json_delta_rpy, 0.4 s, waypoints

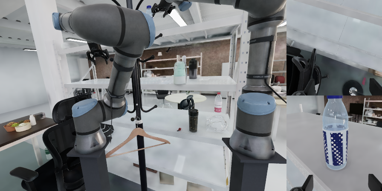R 560 9 954, 84 43 -33, 45 -89 -1, 87. L 373 429 622, 48 0 -88, 1 -100 1, 87. Camera -565 -1 588, 97 14 -21, 13 -99 -7

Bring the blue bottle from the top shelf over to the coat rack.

{"right": {"position": {"x": 50.8, "y": 40.5, "z": 26.1}, "rotation": {"roll": 0.5, "pitch": -1.9, "yaw": -4.2}}}
